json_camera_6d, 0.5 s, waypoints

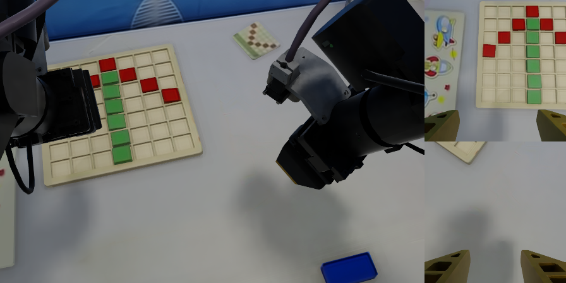R 104 6 541, -38 22 90, 64 -63 43, 40. L -181 -30 506, -16 1 99, 96 -23 15, 60. Camera 546, 0 -55 -84
{"right": {"position": [0.104, 0.006, 0.541], "rotation": [-0.663, -0.742, -0.102, 0.644, -0.634, 0.429], "gripper": 0.040}, "left": {"position": [-0.181, -0.030, 0.506], "rotation": [-0.225, -0.974, -0.026, 0.962, -0.227, 0.154], "gripper": 0.060}}

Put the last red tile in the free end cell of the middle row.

{"right": {"position": [0.104, 0.006, 0.540], "rotation": [-0.663, -0.743, -0.098, 0.646, -0.633, 0.426], "gripper": 0.041}, "left": {"position": [-0.181, -0.028, 0.506], "rotation": [-0.223, -0.974, -0.025, 0.963, -0.224, 0.152], "gripper": 0.060}}
